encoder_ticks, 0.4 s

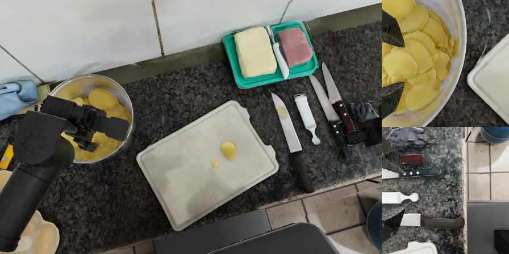R joints -50 -101 60 -125 33 -59 55, 235 -384 161, 0 0 -100, 0 100 0, 55. L joints -46 54 -56 -102 -28 11 -87, 444 268 71, 1 0 -100, -87 50 0, 57. Camera 205 54 958, 21 -5 -98, -25 -97 0
1484,895,2732,626,2418,1378,2669,55,1530,2667,1407,884,1734,2172,1060,57

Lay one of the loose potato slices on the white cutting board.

1484,895,2732,626,2418,1378,2669,56,1527,2668,1408,883,1736,2172,1056,36
